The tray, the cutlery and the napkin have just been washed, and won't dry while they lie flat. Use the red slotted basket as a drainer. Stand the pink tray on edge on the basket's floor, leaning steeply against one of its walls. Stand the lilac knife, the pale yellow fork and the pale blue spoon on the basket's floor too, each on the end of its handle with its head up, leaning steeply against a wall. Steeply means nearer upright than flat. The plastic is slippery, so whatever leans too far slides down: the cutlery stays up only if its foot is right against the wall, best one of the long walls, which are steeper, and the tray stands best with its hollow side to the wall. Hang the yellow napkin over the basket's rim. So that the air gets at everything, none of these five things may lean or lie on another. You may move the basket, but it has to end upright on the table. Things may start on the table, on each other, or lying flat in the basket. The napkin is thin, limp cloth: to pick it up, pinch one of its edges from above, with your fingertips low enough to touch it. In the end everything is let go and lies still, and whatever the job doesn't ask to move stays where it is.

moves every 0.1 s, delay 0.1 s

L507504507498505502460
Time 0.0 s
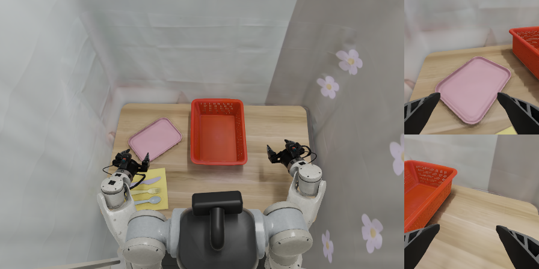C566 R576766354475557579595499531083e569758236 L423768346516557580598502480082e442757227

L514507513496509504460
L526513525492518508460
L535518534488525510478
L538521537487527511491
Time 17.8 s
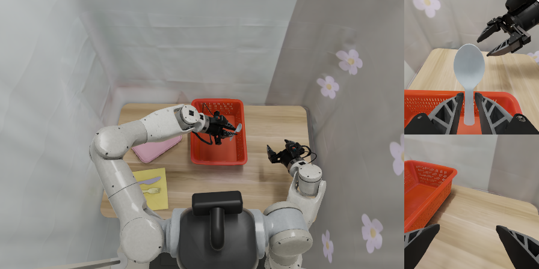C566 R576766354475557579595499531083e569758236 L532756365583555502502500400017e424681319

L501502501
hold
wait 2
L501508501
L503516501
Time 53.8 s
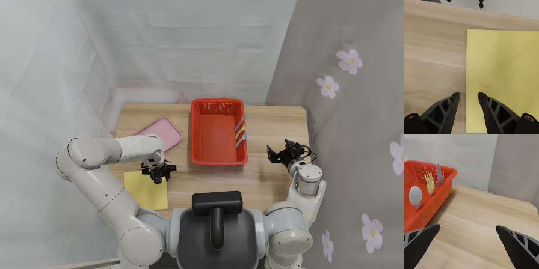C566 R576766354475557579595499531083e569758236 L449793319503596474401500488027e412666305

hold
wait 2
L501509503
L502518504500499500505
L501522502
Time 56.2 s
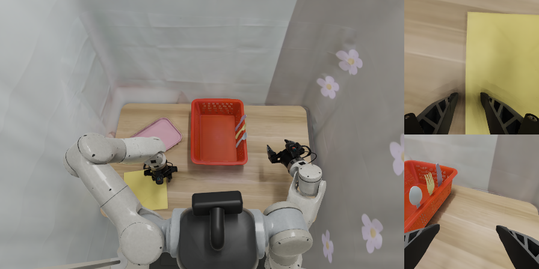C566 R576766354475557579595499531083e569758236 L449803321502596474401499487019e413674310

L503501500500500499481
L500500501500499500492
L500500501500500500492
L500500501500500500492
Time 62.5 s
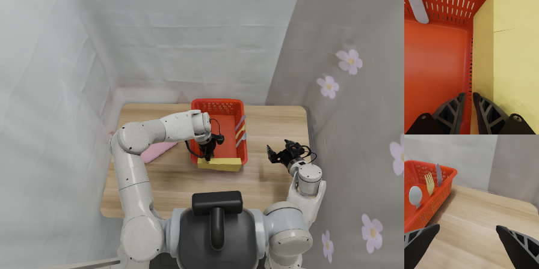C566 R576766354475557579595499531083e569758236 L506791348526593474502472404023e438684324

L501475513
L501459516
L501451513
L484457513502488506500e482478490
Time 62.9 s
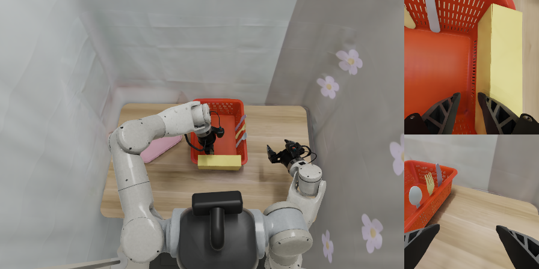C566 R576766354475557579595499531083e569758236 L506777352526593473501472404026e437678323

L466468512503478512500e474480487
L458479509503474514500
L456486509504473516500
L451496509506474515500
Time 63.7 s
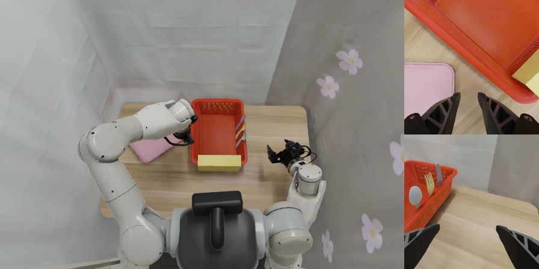C566 R576766354475557579595499531083e569758236 L466774362498599511567509426026e423665312

L471547498523508499500
L483539493515508498500
L490528492509506498500
L495514498507504499500
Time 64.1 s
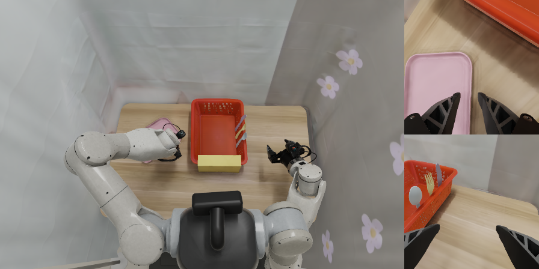C566 R576766354475557579595499531083e569758236 L457789363502593537559529425026e414670309

L496510496503502500500
L500503500
hold
hold
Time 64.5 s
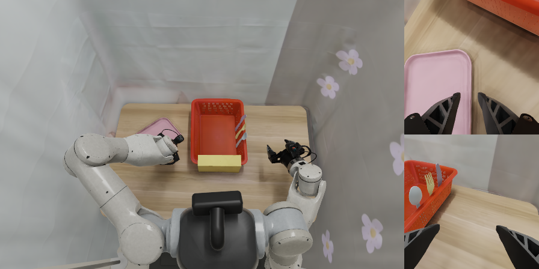C566 R576766354475557579595499531083e569758236 L456792362503592539558531424026e413673309

hold
L500509503
L500519505
L499521505
L498519506
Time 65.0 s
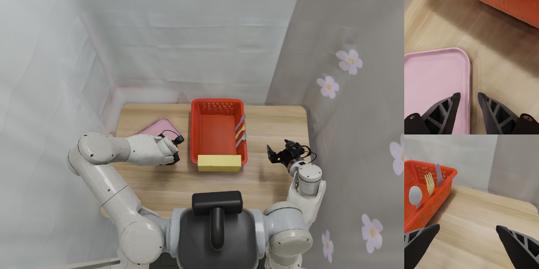C566 R576766354475557579595499531083e569758236 L456798363503592539558531424026e414676311

L498514505
L499509503
L500504502e498506500
Le497504499
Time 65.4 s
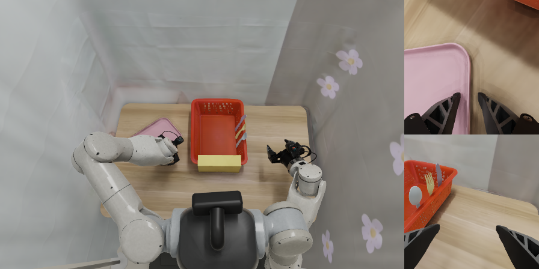C566 R576766354475557579595499531083e569758236 L455802364503592540558531424026e415680313

hold
hold
hold
L500501499500500500474
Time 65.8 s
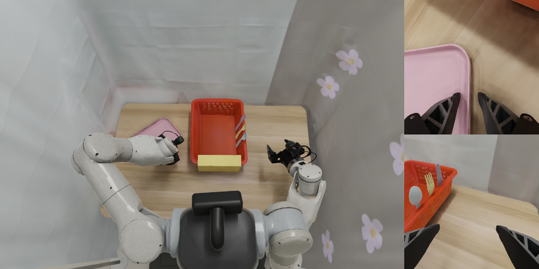C566 R576766354475557579595499531083e569758236 L455802365503592540558531424026e414680313

L500501499500500500474
L500499501500500500487
hold
hold
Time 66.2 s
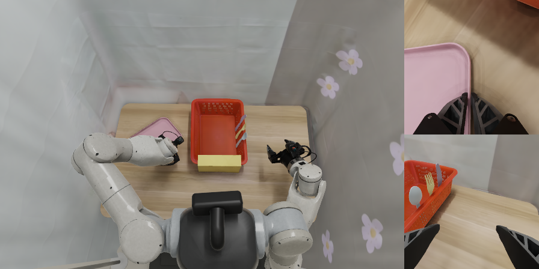C566 R576766354475557579595499531083e569758236 L455802364503592539558531424004e414680312

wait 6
L500491500497500498497
L499481501494500495497
L500466505491498491497
L501456506489496489497
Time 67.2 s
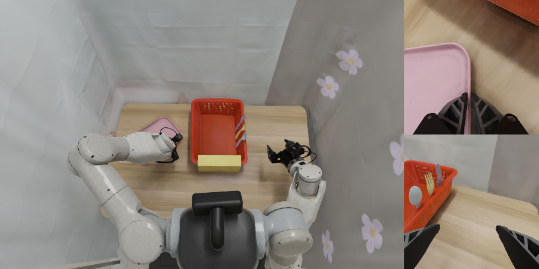C566 R576766354475557579595499531083e569758236 L456797364508594532559521422004e412676310

L508445511489491485497e481485477
L514441511488487481497e481493478
L517440512488485480497
L517440512488485481497
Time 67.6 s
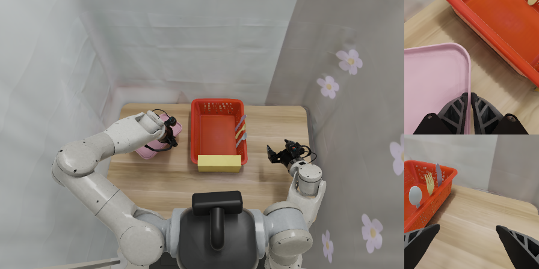C566 R576766354475557579595499531083e569758236 L460775366528594517571491430004e406670302

L517440513488485481497
L516440513488485480497
L518441514488484478497
L519444516488483477497
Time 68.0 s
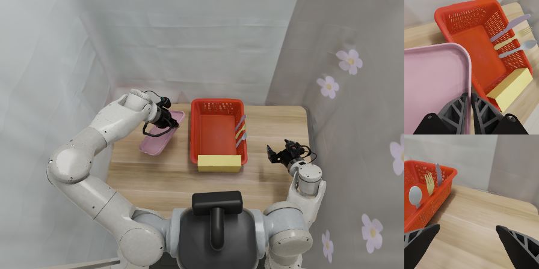C566 R576766354475557579595499531083e569758236 L470747370556582508576452456004e405667298

L521453518488484476497
L523460520489485476497
L526474522490485475497
L526484524491485474497
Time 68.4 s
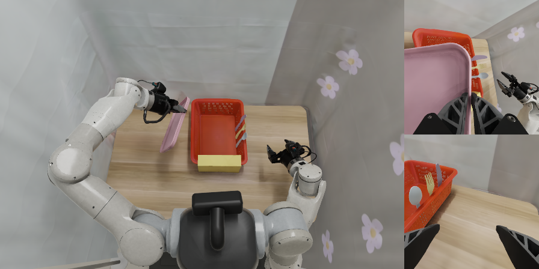C566 R576766354475557579595499531083e569758236 L479730377579561511562424479004e405668300

L527500524492486474497e506518516
L528509526494487475497e508525519
L521515519495491482497
L514513513497494488497
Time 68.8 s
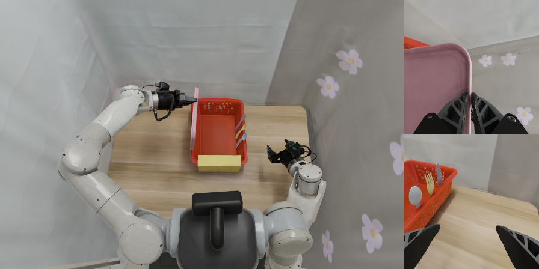C566 R576766354475557579595499531083e569758236 L490730388593528524530404498004e408675306

L509506509499496493497
L506505505499498496497
L503501503e498510501
L502502501e497508499
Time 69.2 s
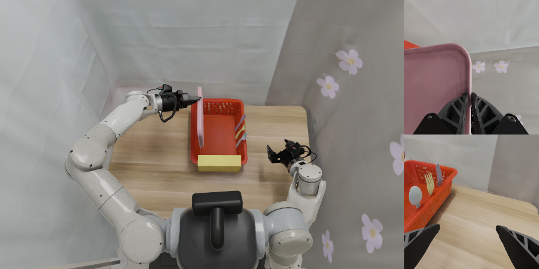C566 R576766354475557579595499531083e569758236 L493731391594522527523403500004e409680308

hold
hold
hold
hold
hold
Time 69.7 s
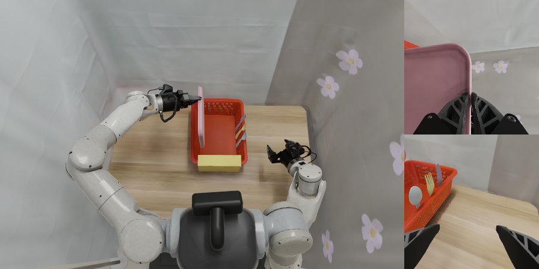C566 R576766354475557579595499531083e569758236 L493731391594521528522403500004e408682308

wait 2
L498511499500500498497
L496522499500500496497
L492540498499499493497
L491548499500499491497
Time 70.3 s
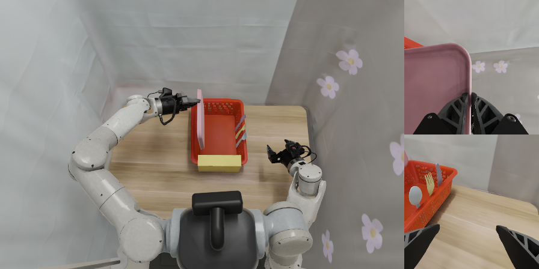C566 R576766354475557579595499531083e569758236 L492739391595515528516401500004e409689309

L489551498500499492497e507548505
L488544500500499492497e510548503
L486532502500499493497
L485523502500500495497
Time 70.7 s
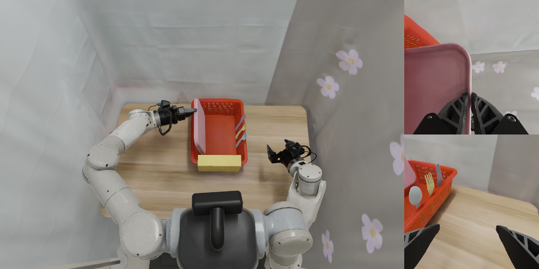C566 R576766354475557579595499531083e569758236 L487756390596505528506400500004e411703311

L488512502500500497497
L493510501
L498504500
hold
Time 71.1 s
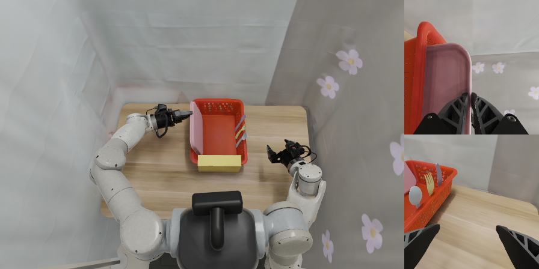C566 R576766354475557579595499531083e569758236 L483761390596502528502400499004e414710312

hold
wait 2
L501501500500500500517
L501501500500500500517
L500500500500500500512
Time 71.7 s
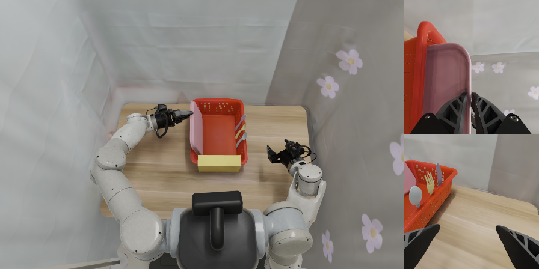C566 R576766354475557579595499531083e569758236 L483762390596502528502400500012e414710312

L500500500
hold
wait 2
L492500498
L484499495
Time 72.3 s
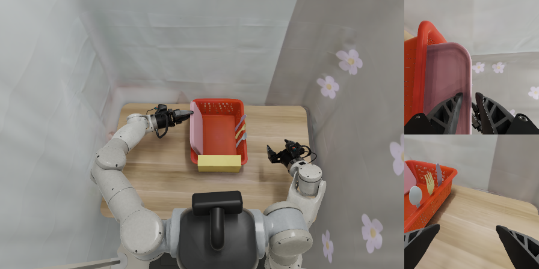C566 R576766354475557579595499531083e569758236 L483762390596501528502400499019e413709311

L474495490
L472489486
L479485487
L489485488
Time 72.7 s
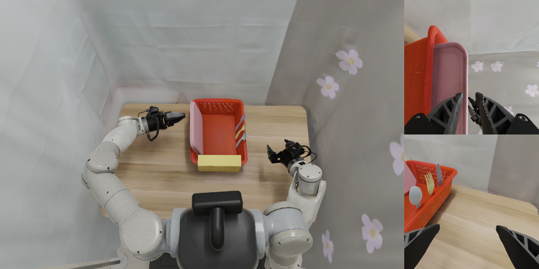C566 R576766354475557579595499531083e569758236 L472758385596502529502400500019e408707307

L495489491
L496493495
L499497498
hold
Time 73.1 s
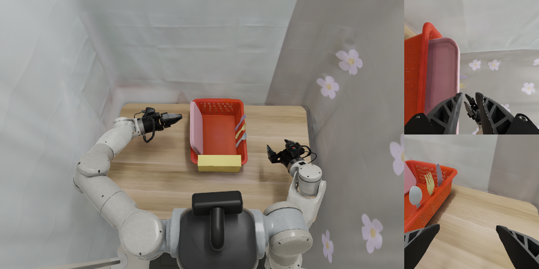C566 R576766354475557579595499531083e569758236 L471755383596502528502400499019e404704304

hold
hold
hold
hold
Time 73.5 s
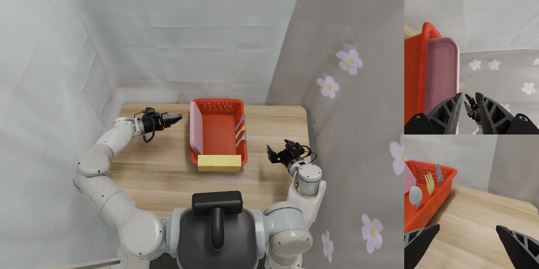C566 R576766354475557579595499531083e569758236 L471755382596502528502400500019e404704304

hold
hold
hold
hold
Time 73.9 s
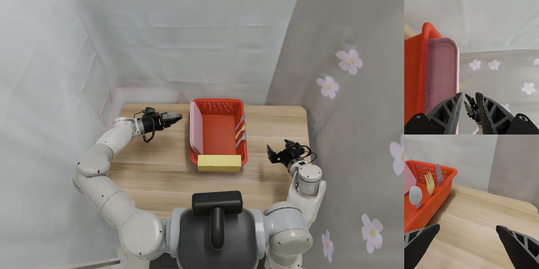C566 R576766354475557579595499531083e569758236 L471755383596502528502400499019e404704304

hold
hold
hold
hold
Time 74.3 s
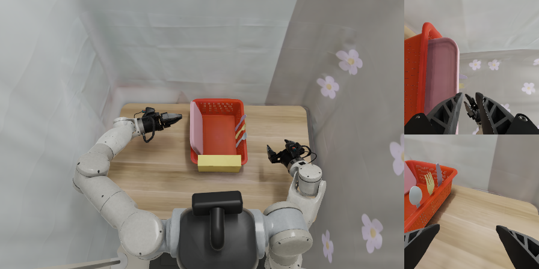C566 R576766354475557579595499531083e569758236 L471755383596502528502400499019e404703304

done
